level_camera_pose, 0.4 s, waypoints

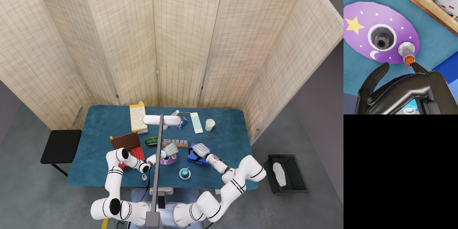R 157 1200 472, -66 70 -27, -46 -8 89, 42, tips -24 99 118, -42 131 139, -43 79 93, -54 79 74, -68 84 61. L 18 1309 552, 11 99 -6, 88 -7 47, 34, tips 32 93 120, 53 123 136, 49 78 87, 63 78 74, 72 83 55. Camera 1402, 2 83 56, 100 -2 0
R539800368434570473454492589042t500500500i500500500m500500500r500500500l500500500 L505827388511599494588493547034t500500500i500500500m500500500r500500500l500500500

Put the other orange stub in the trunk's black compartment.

R539800368435571472454492588048t500501499i500499500 L510826387493600503592506538031
